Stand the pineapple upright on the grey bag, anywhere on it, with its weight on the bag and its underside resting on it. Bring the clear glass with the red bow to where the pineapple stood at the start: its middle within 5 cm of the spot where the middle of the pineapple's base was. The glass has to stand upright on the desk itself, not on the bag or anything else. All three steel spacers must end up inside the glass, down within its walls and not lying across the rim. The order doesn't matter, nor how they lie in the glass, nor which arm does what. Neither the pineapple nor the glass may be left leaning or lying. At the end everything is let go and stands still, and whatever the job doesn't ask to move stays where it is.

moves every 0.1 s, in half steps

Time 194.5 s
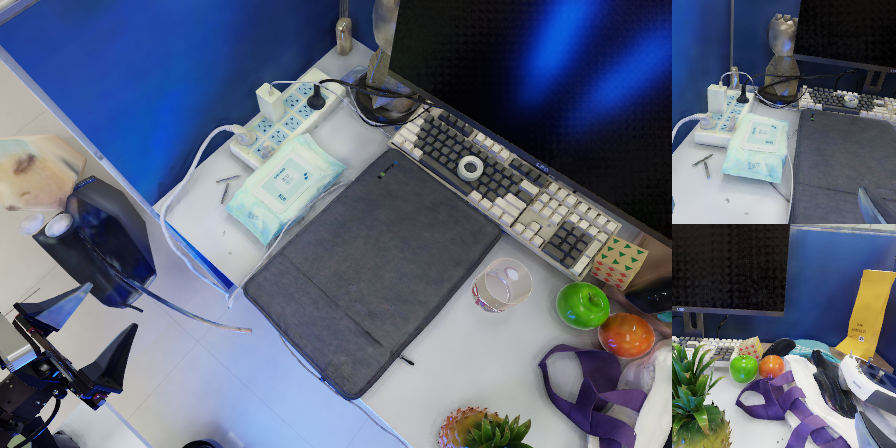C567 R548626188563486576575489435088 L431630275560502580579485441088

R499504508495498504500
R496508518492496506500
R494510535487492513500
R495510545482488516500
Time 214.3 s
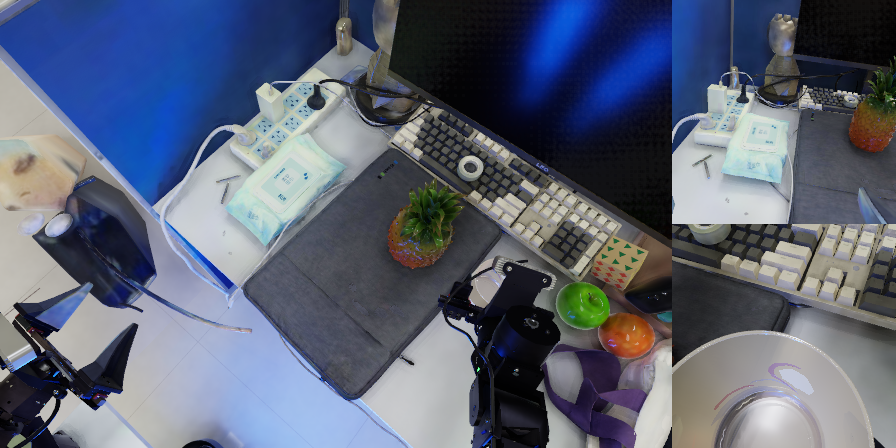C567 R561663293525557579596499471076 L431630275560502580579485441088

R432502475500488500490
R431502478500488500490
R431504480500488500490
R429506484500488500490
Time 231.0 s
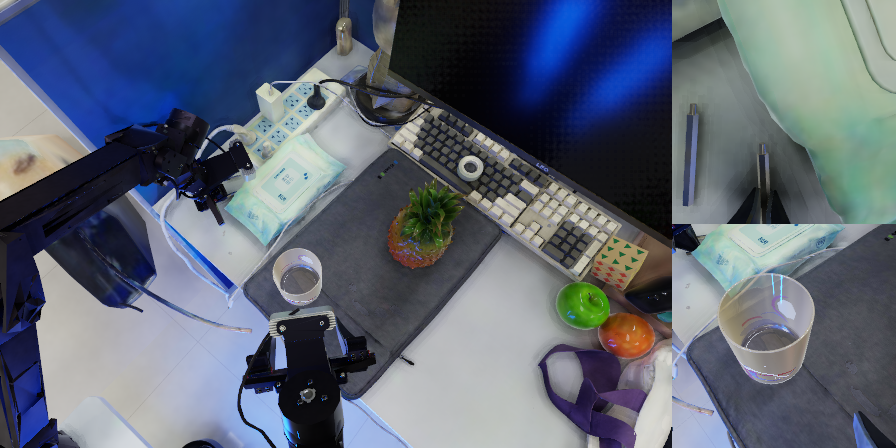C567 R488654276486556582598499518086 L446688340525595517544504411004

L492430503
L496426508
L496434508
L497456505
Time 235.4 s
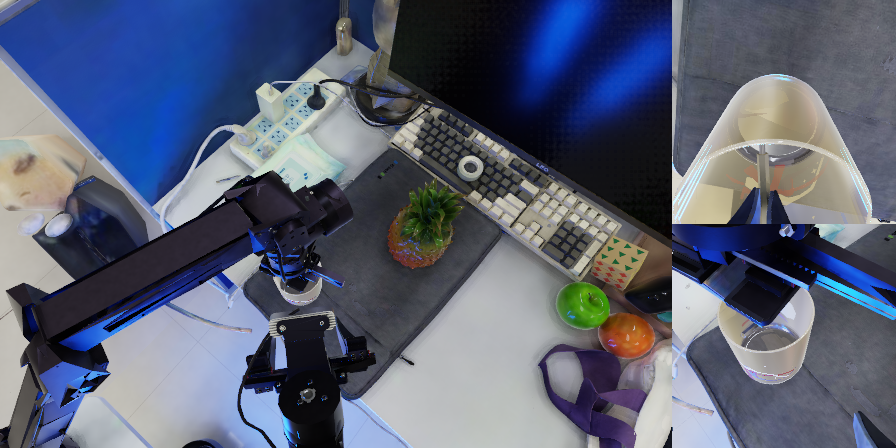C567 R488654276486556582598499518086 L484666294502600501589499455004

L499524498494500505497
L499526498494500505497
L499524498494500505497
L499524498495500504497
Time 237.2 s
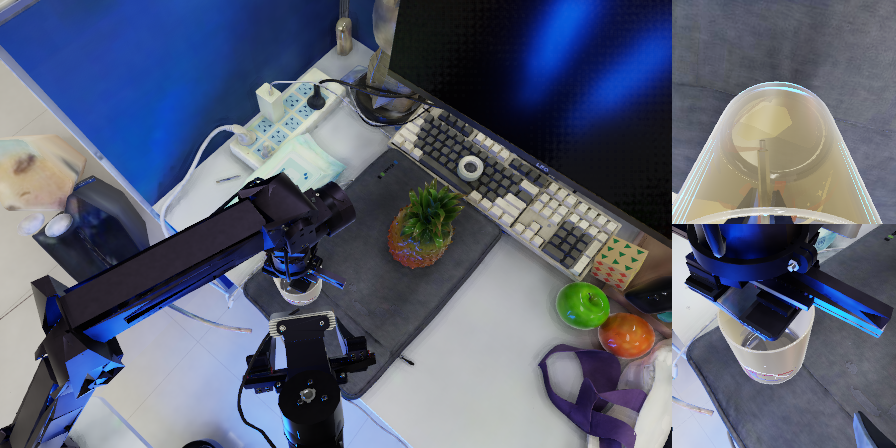C567 R488654276486556582598499518086 L484671294499600497589500455010

hold
hold
hold
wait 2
L500482500506500498500
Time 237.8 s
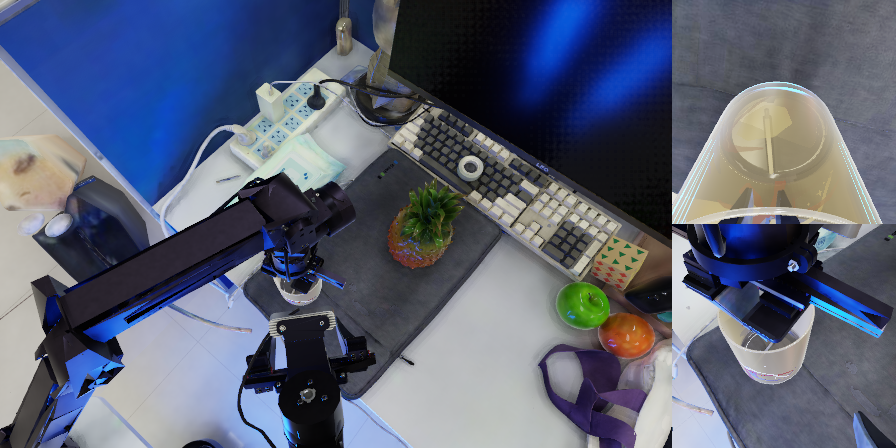C567 R488654276486556582598499518086 L484671294499600497589500455011

L500464500509500495500
L498432507518502491500
L494412515524504489500
L479432535519514492516
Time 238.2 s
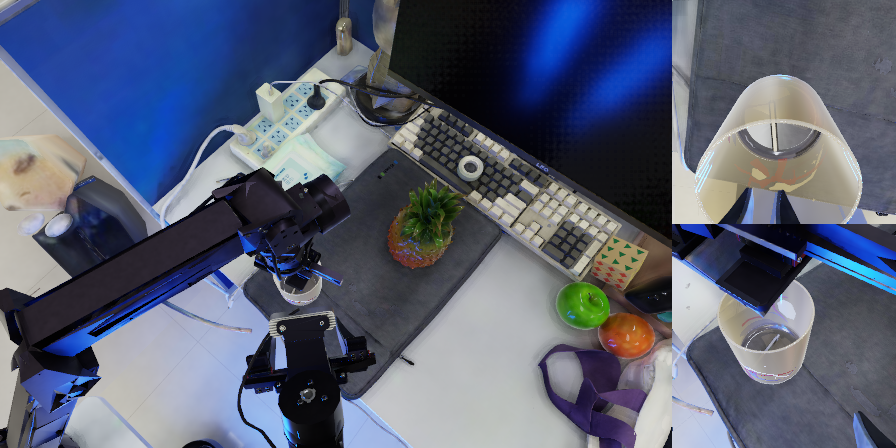C567 R488654276486556582598499518086 L484660295505600506588499452015

L466460550513526497516
L457484562510534503509
L455488566510536503500
L458494563508536501500
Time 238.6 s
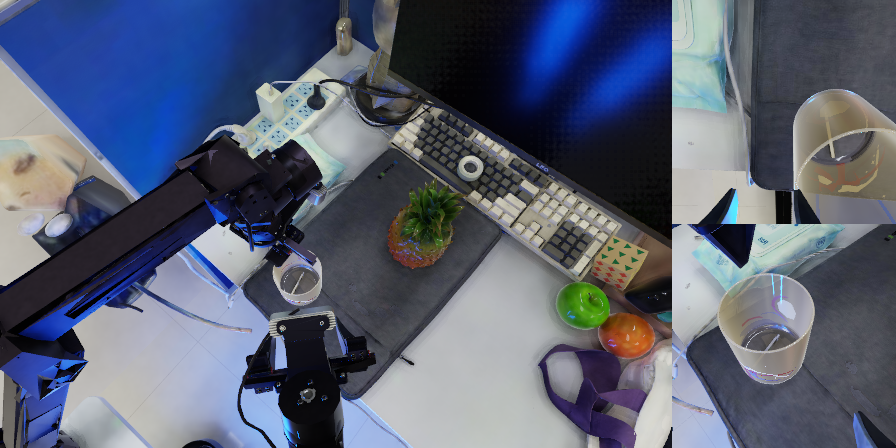C567 R488654276486556582598499518086 L476658306505599509578502437026

L463502563507536499500
L463508563507536499500
L464516561506536501500
L466520560506538501500
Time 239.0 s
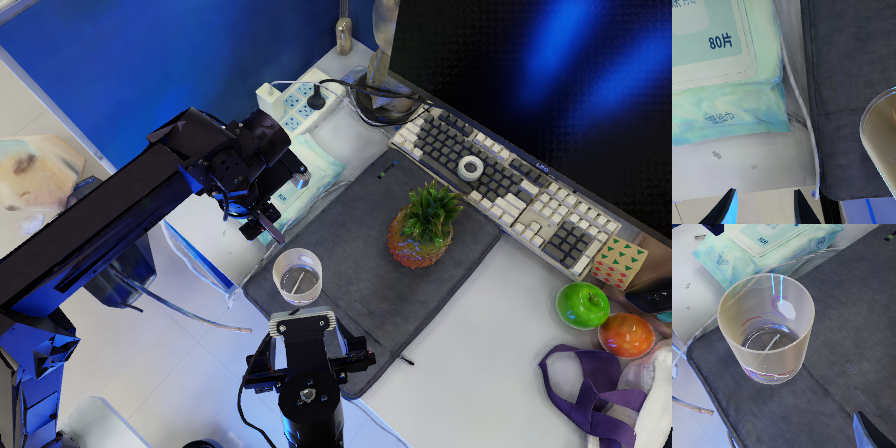C567 R488654276486556582598499518086 L468660317507599511562504422026

L466520560506538501500
L466516560507538499500
L464518561507536499500
L465516563507536499500
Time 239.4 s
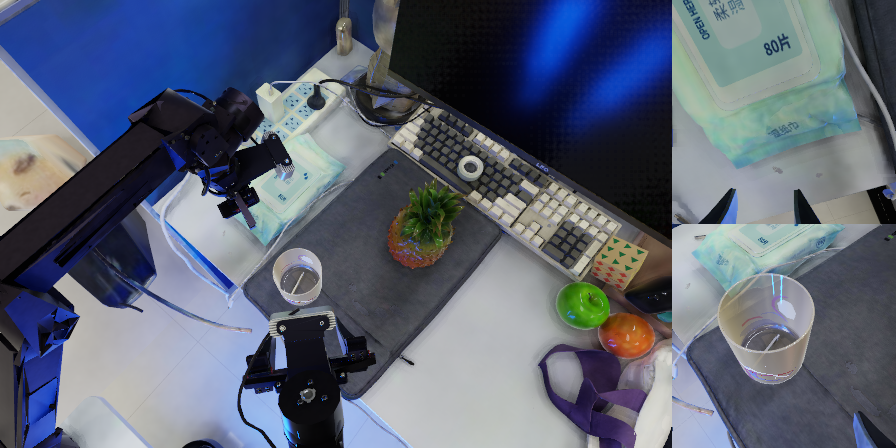C567 R488654276486556582598499518086 L460663328509599512544507410026

L465516563506536501500
L466516560506536501500
L465518558506538501500
L465522556506536501500
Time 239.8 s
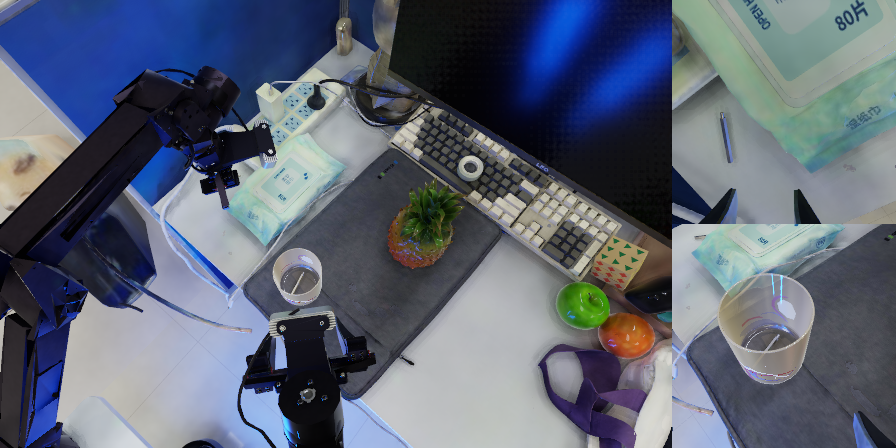C567 R488654276486556582598499518086 L452667340510599512524510403026

L467524552506532501500
L482516535503522500500
L491520525502514499500
L495524517500510497500
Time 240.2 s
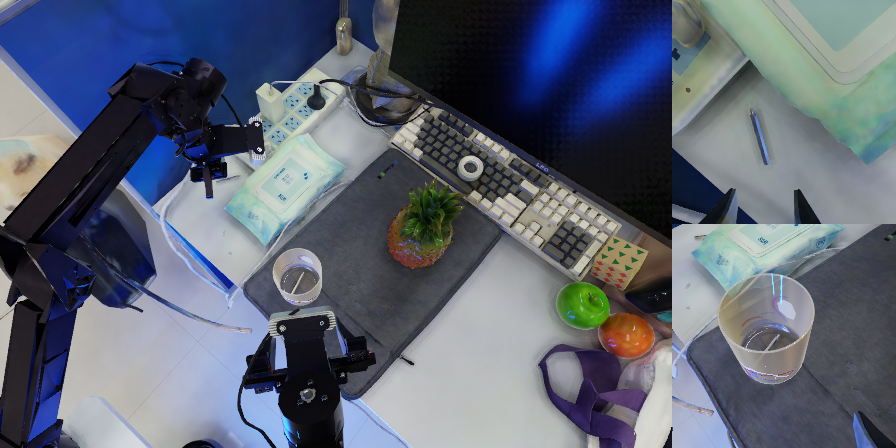C567 R488654276486556582598499518087 L448671346511599512512511401026

L494528518500506497500
L495524517503504498500
L497516512
L499512511
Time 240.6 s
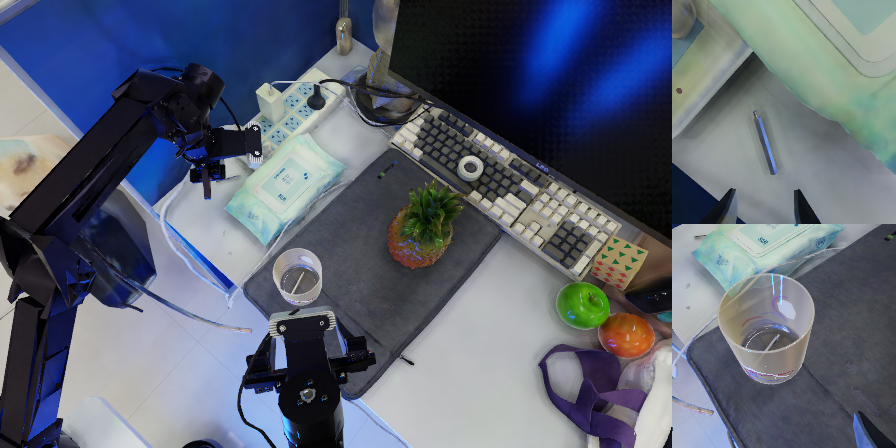C567 R488654276486556582598499518087 L446676348512599512509511401026

L502510509
L501512507
L500512510
L500514510
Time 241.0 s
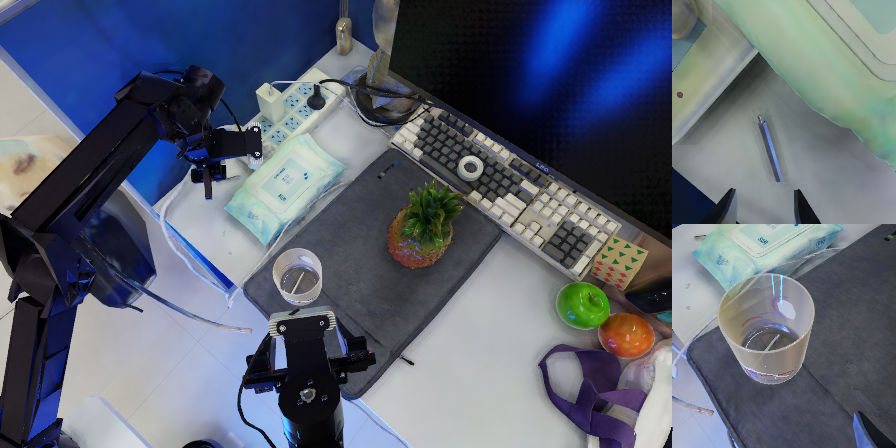C567 R488654276486556582598499518087 L446678349512599513509511401026

L499514506
L501506504
L501500504
L501498504
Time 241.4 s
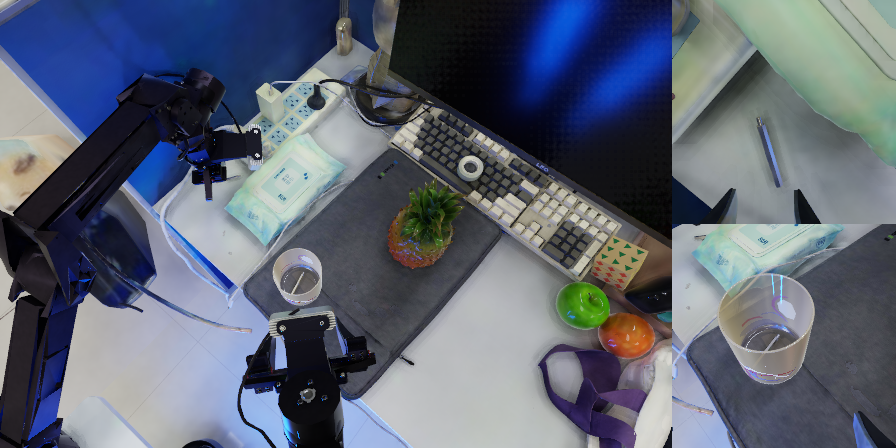C567 R488654276486556582598499518087 L446680349512599512509511401026

L504498505
L504500505
hold
hold
hold
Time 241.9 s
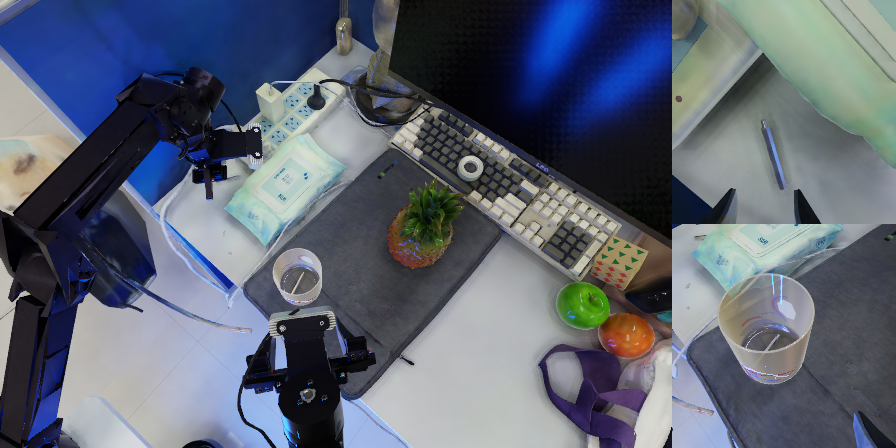C567 R488654276486556582598499518087 L446680350513598513509512401026

hold
L501512502
L502526503
L501534504
L501530504
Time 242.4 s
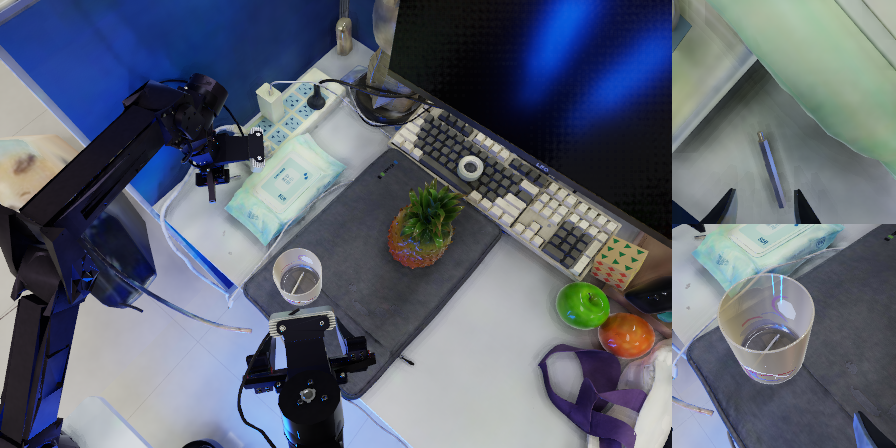C567 R488654276486556582598499518087 L446684350513598513509512401026

L502522503
L502516503
L501516502
L501516502
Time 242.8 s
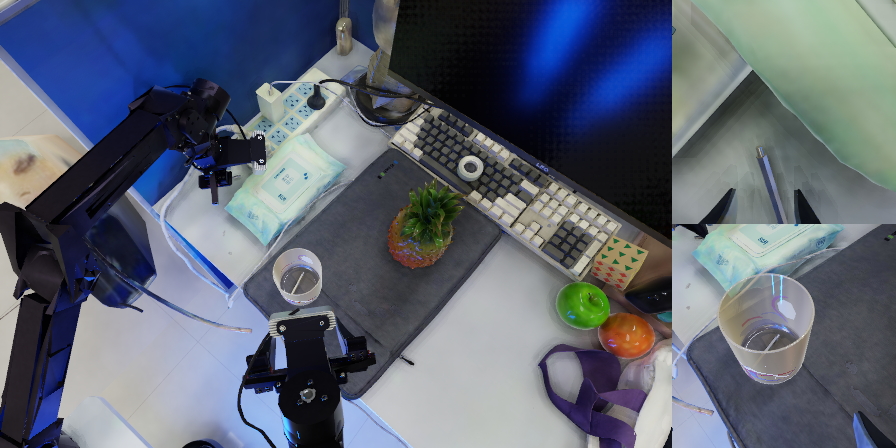C567 R488654276486556582598499518087 L447687351513598513509512401026

L500512500
L500512500
L501514502
L501510502
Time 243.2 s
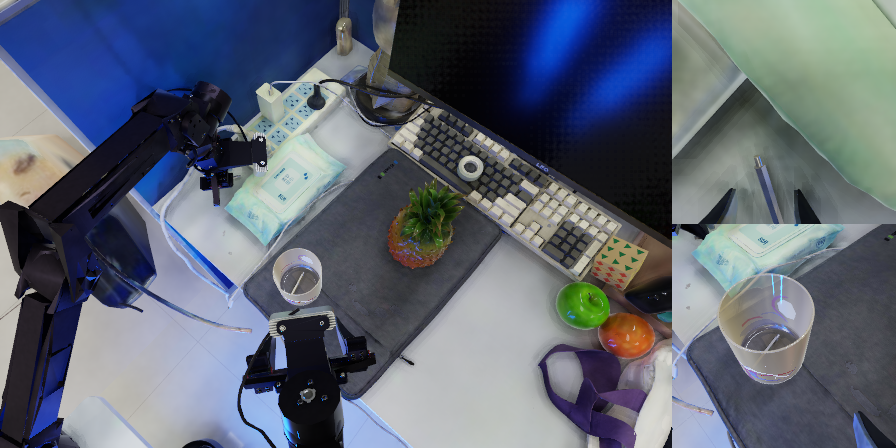C567 R488654276486556582598499518087 L447689351513598513509512401026

L500508500
L500508500
L500508500
L500508500
L500508500
L500506500
L500506500
L500506500
L500506500
L500506500
L500506500
L500506500
L500506500
L499506498498500501474
L499504498498500501474
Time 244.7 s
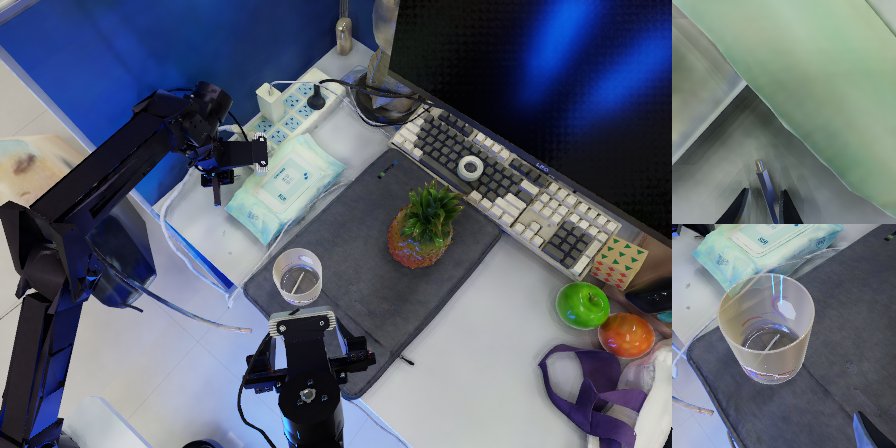C567 R488654276486556582598499518087 L447689351514598513509512401009

L497504500498500501487
L496504498
L496502498
L496502498
L496490498
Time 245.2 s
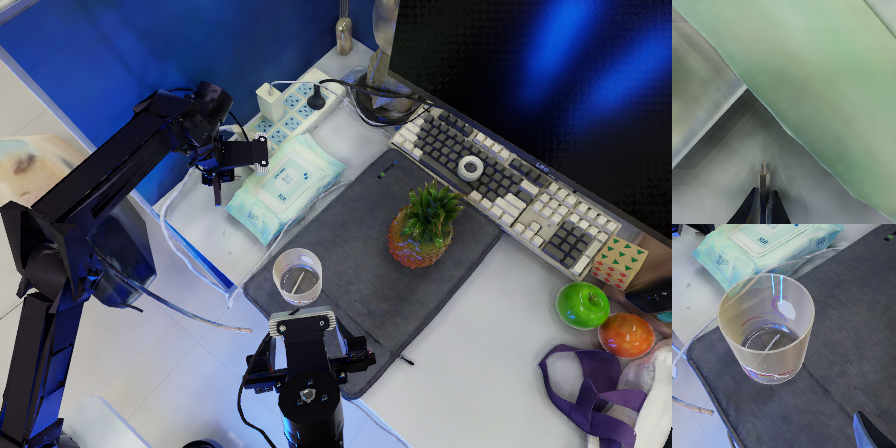C567 R488654276486556582598499518087 L447689351514598513509512401005

L498476497
L497454492
L500432490
L503430495
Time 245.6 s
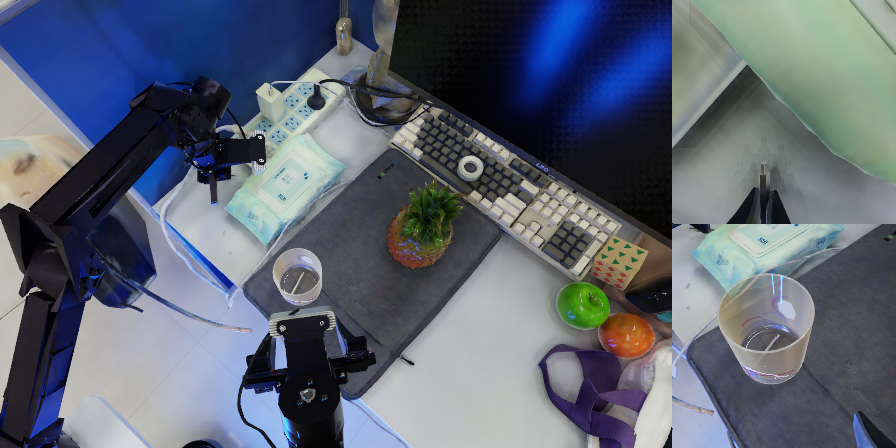C567 R488654276486556582598499518087 L446685350511599510509509401005

L505434496
L505452496
L504464499
L506470501
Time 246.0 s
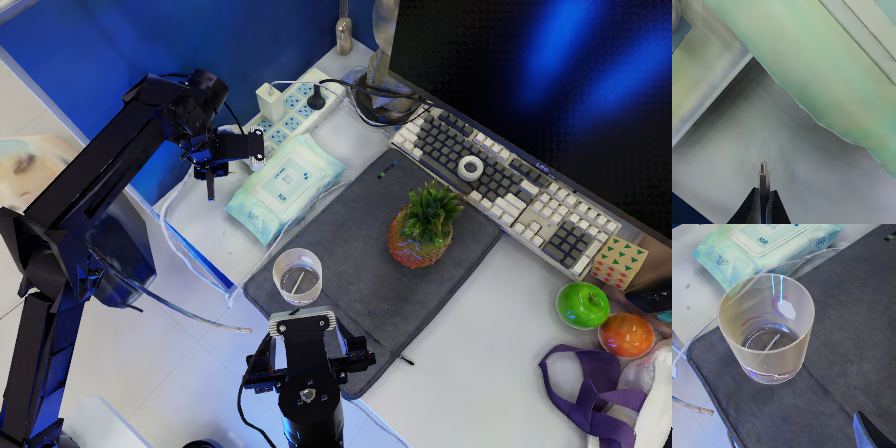C567 R488654276486556582598499518087 L446682349511599510508509401005

L507470502
L507472502505500496496
L505472503505500496496
L504478502
L503486500
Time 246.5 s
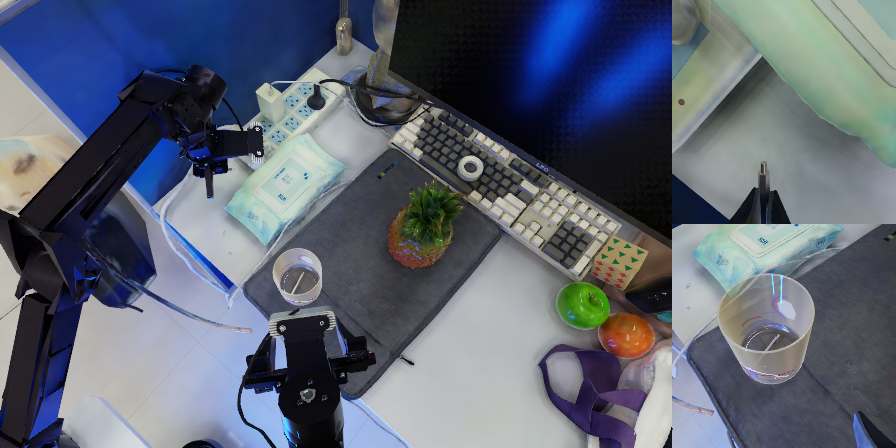C567 R488654276486556582598499518087 L446679350512599512508511401005

L503492500
hold
hold
hold
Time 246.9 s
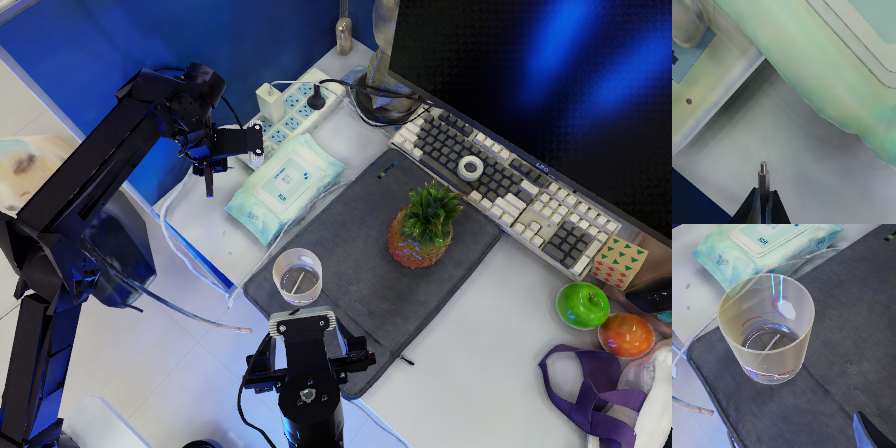C567 R488654276486556582598499518087 L447678350513598512509511401005

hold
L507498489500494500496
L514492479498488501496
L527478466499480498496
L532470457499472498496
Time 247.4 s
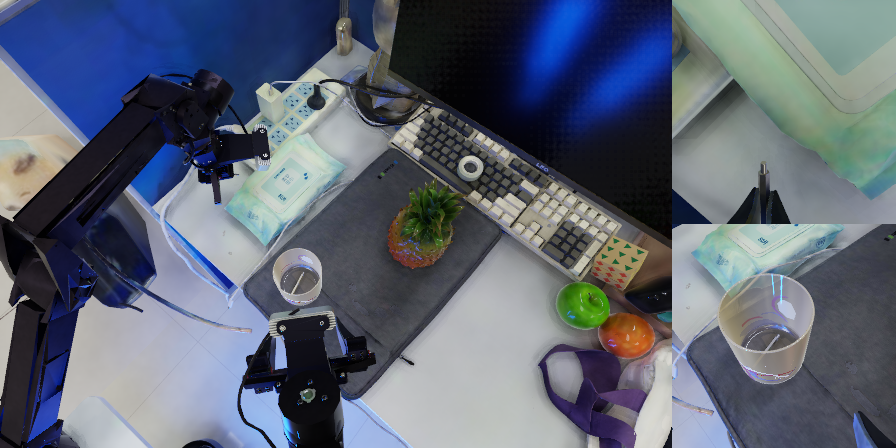C567 R488654276486556582598499518087 L450676344512599511517509402005

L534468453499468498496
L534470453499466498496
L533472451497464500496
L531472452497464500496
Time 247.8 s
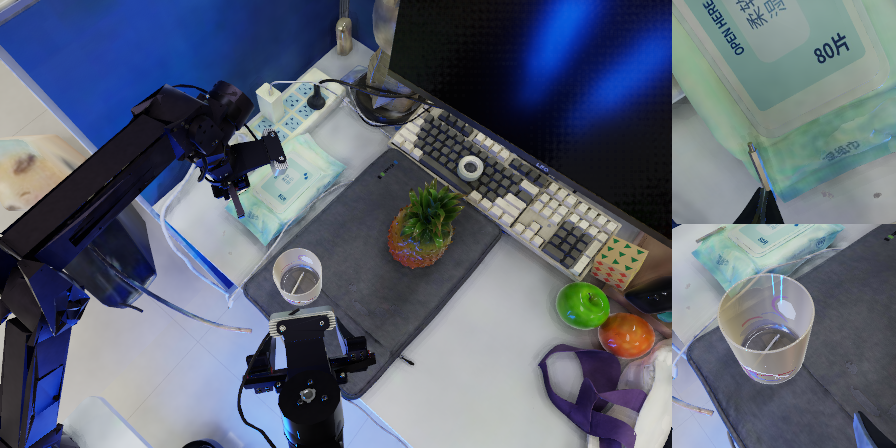C567 R488654276486556582598499518087 L457671336511599512533507406000

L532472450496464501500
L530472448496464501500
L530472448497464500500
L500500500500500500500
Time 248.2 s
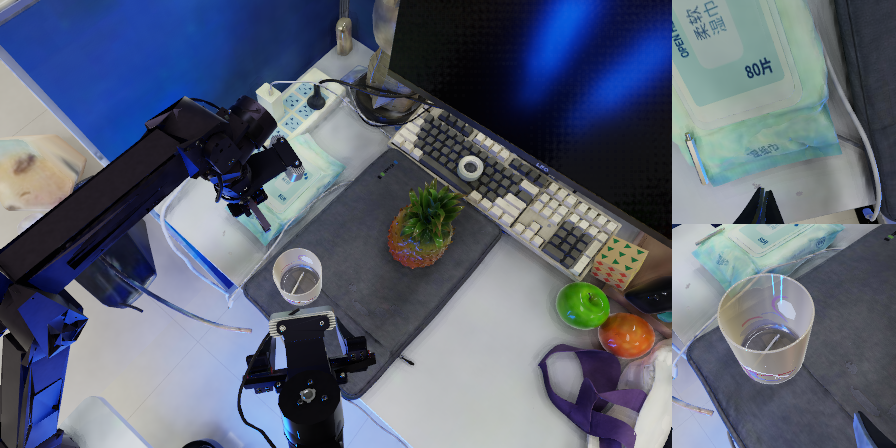C567 R488654276486556582598499518087 L466665325510599511552504414000

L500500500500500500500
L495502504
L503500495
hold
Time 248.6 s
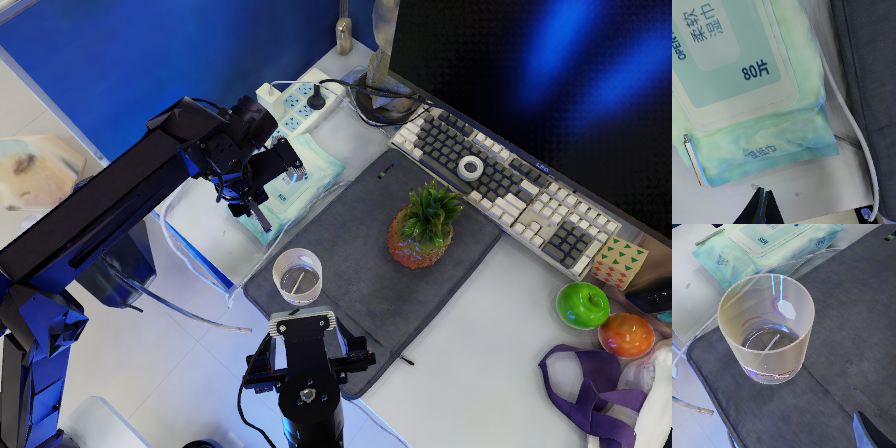C567 R488654276486556582598499518087 L465665325510599511552504415000

L496500501
L496500501
L492502503502498496514
L492502506504498489513
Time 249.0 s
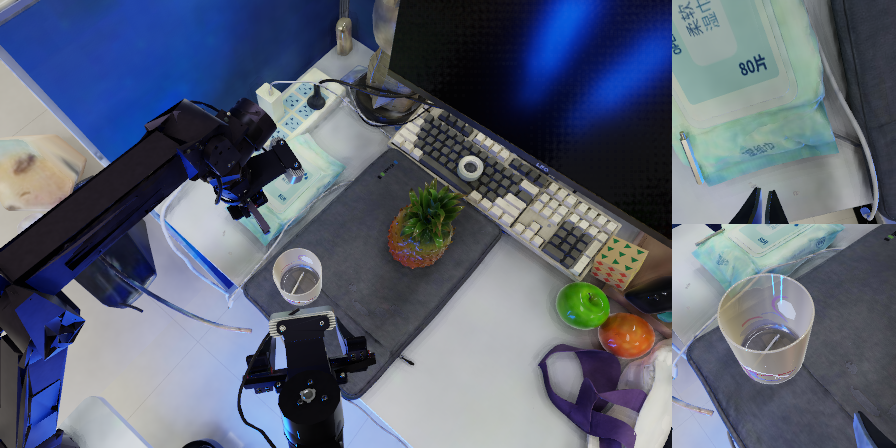C567 R488654276486556582598499518087 L465666324511599510552503415008

L492502509507500477510
L490502513511500469500
L492502516513500462500
L494502518513502459500
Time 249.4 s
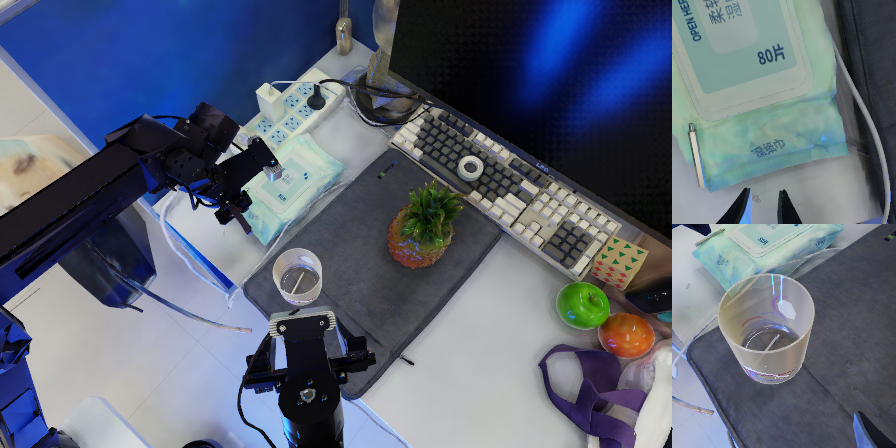C567 R488654276486556582598499518087 L461667325529595515555496417013

L496502518512502457500
L495502517515502458500
L495500517515502458500
L495498517515502458500
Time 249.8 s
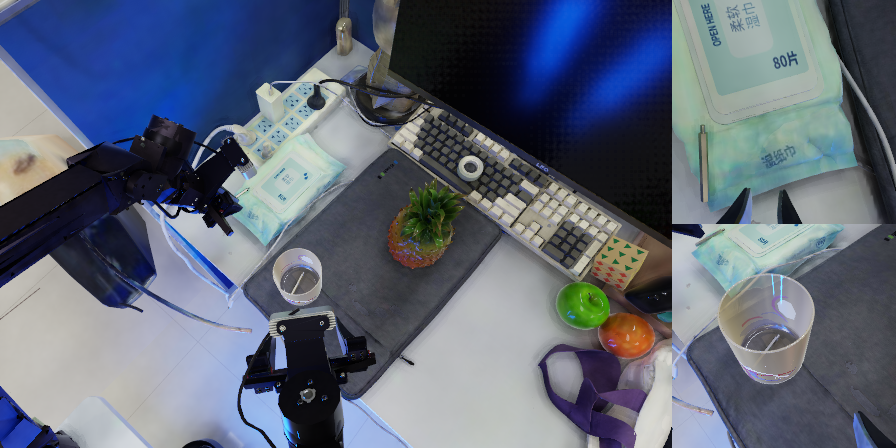C567 R488654276486556582598499518087 L458669327551583521554487417013

L494498518515502458500
L492498516515502458500
L494496515517502456500
L493494513515502455500
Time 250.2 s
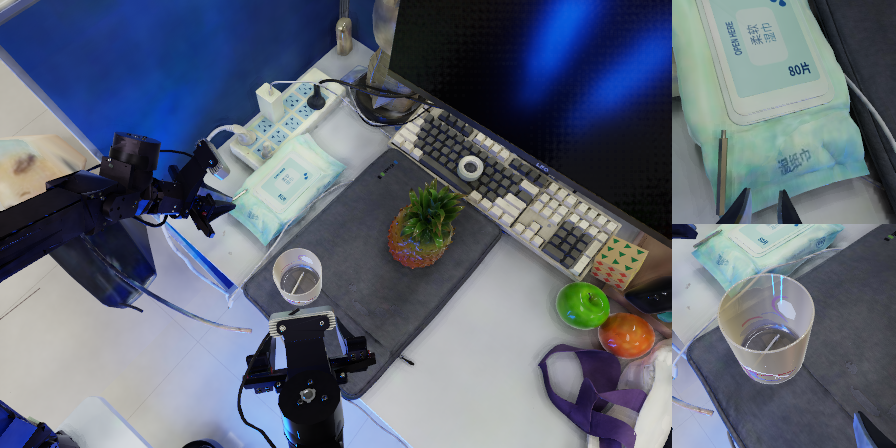C567 R488654276486556582598499518087 L454671329570566526551479416013

L492494516513502459500
L492494516513502464500
L496498511509502475500
L499504508504502486500
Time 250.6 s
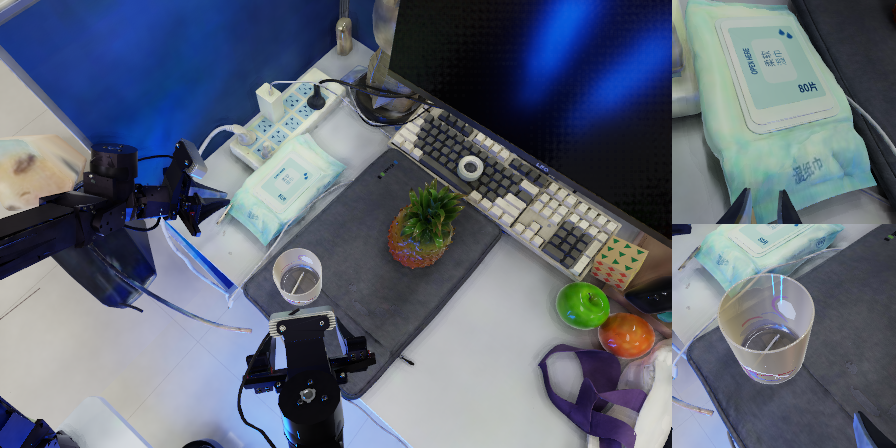C567 R488654276486556582598499518087 L452671331581551530548475416013

L497506510502502493500
L495512509
L495512509
L494510512503502498500
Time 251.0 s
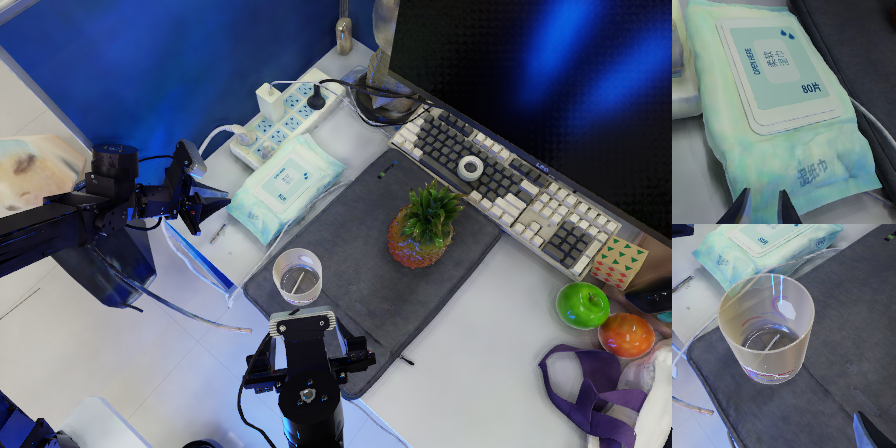C567 R488654276486556582598499518087 L452672332582549529546474415013

L493510511
L489506509
L488506507
L488506507
L488506507
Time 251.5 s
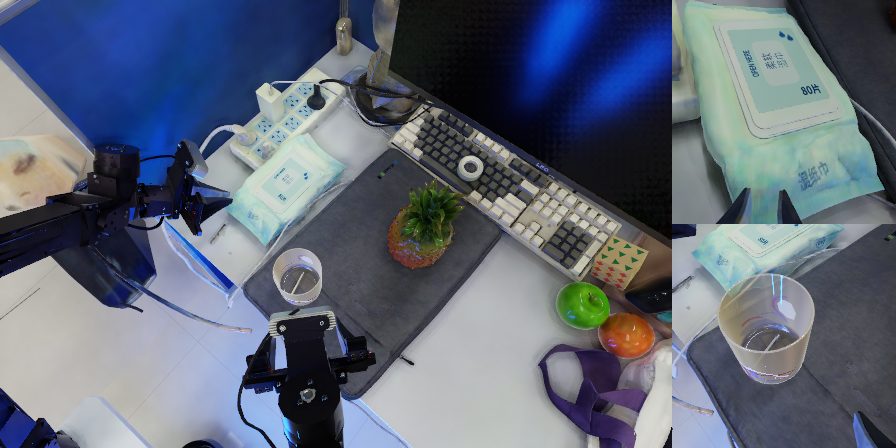C567 R488654276486556582598499518087 L453672332583548529545474414013

L488506507
L488506507
L488506507
L487506506
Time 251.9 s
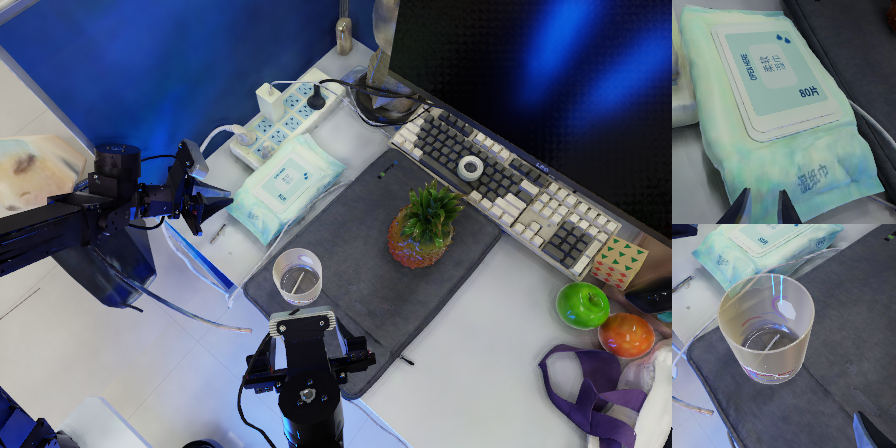C567 R488654276486556582598499518087 L453672332583547529544475414013

L487506506
L487506506
L488506504
L488506504
L487506506
L484506500500492503500
L482508494501488504500
L477510480503478510500
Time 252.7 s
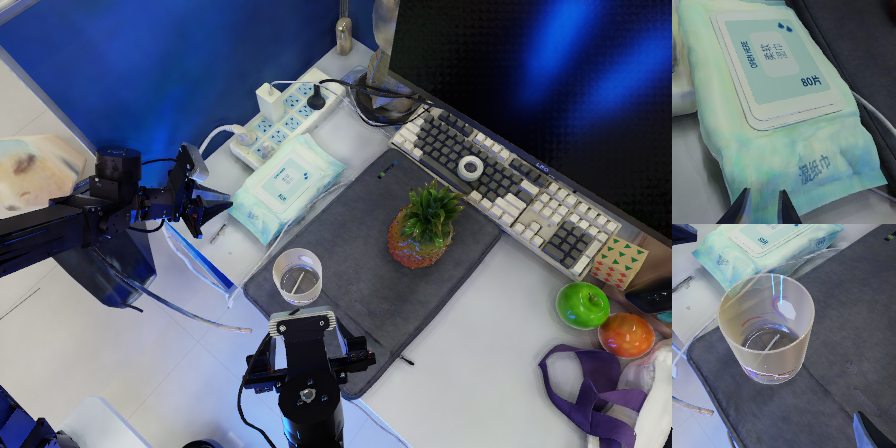C567 R488654276486556582598499518087 L451675331581550530547474416013

L500500500500500500500
L500500500500500500500
L512494493502506496500
L527472515508508494500
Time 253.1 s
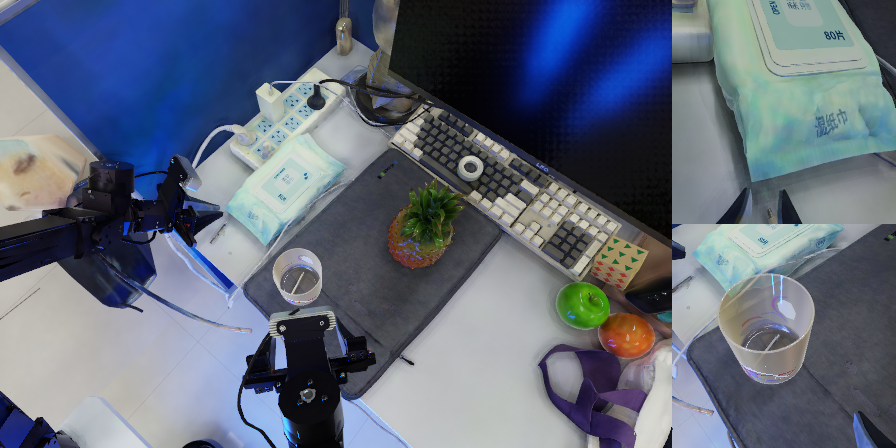C567 R488654276486556582598499518087 L448679329579553531551471419013

L528472513509508495500
L517476512509502498500
L520474522510502497500
L520474520510502497500
